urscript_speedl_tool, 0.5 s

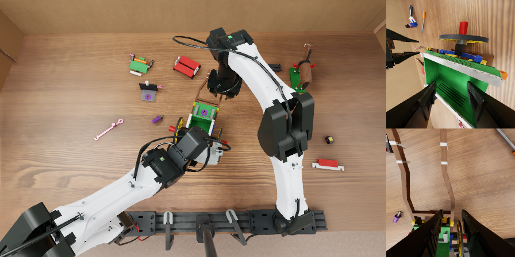R 97 694 360, -2 100 -6, 96 0 -26, 36. L 2 674 198, 25 77 58, -14 62 -77, 56. Camera 791, 0 95 32, 100 0 0

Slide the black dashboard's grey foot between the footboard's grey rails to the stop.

speedl(in_tool([0.000, 0.000, -0.019, 0.01, 0.00, -0.01]), a=5) # right
rq_move(154) # right
speedl(in_tool([0.000, 0.000, 0.000, 0.00, 0.00, 0.00]), a=5) # left
rq_move(101) # left
